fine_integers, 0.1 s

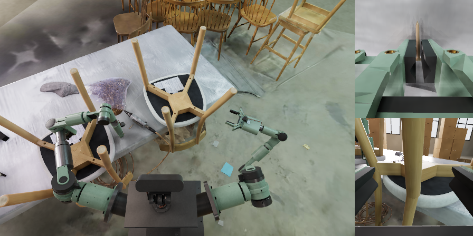R 465 -383 182, 42 91 0, 91 -42 8, 75. L 410 310 19, -1 0 -100, -78 -63 0, 6. Camera -131 -40 1174, 50 -3 -86, -1 -100 2
46455,-38256,18217,-14979,-10418,-15737,7540,41034,30966,1878,28333,-13542,-109,594

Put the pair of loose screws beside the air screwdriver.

46479,-38234,18217,-14974,-10433,-15751,7540,41368,30217,4073,28363,-12982,-530,0
